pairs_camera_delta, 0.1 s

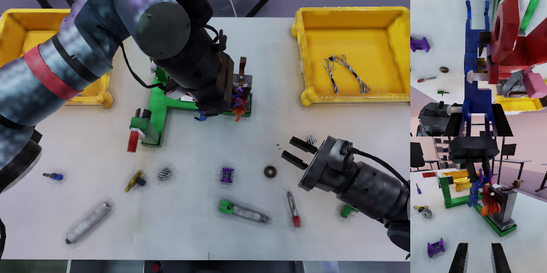R 184 24 491, -80 -49 36, 58 -78 22, 24. L 51 -82 478, 50 30 81, 11 -95 28, 28. Camera 602, 0 -29 -96

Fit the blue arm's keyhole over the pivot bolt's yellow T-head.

R: position x=+0 y=+0 z=+0 grip=+1 | L: position x=+1 y=-3 z=+1 rotation rx=+0.0 ry=+0.1 rz=-0.2 grip=-28
